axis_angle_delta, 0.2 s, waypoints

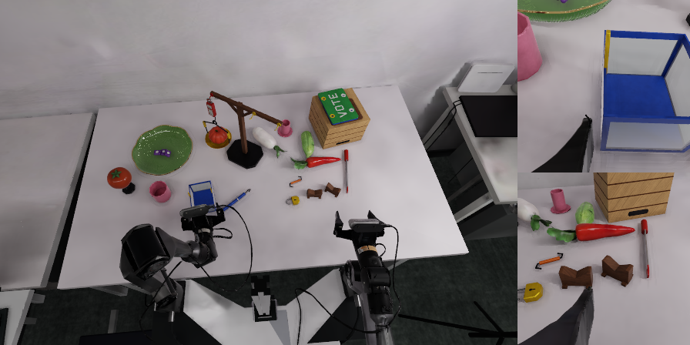R 171 -308 132, 93 -5 -36, -7 -100 -3, 99. L 264 193 59, 85 12 -51, 15 -99 2, 94. Camera -148 1 1034, 49 -1 -87, -7 -100 -3

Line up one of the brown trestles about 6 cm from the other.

right position: 0.0 0.0 0.0; rotation: -1.00 -0.07 0.02 0.1
left position: -0.1 0.0 0.3; rotation: 0.64 -0.40 -0.66 1.2; gripper: 9.5
